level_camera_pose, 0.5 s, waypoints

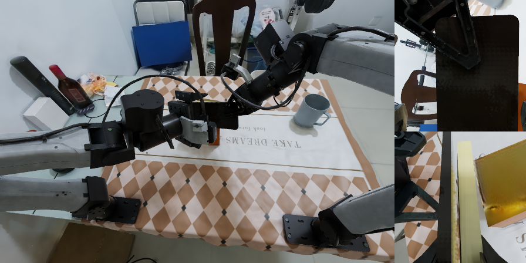R 64 349 317, -72 70 -1, 41 44 80, 24. L 3 345 308, 74 29 61, 7 86 -50, 97. Camera 552, -4 81 58, 100 5 0
R516587329428570499541544580024 L501586327574529561507586450097

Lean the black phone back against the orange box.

R516597321422563494530545584008 L483588324579537549506575434098
